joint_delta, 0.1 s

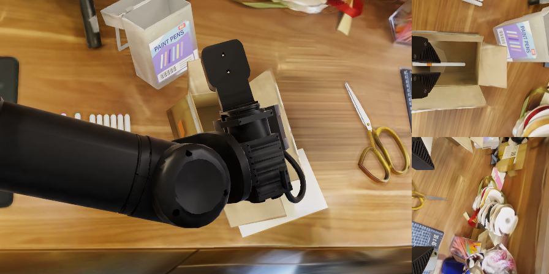R joints 12 -34 -55 -145 7 81 84, 374 -461 270, 76 27 -59, 35 -93 3, 108. L joints -96 28 -105 -127 157 -29 68, 414 -63 157, 36 -22 -91, 16 -94 29, 14. Camera 146 193 863, 34 -26 -90, -10 -96 25

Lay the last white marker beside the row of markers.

L530470473542482494475499
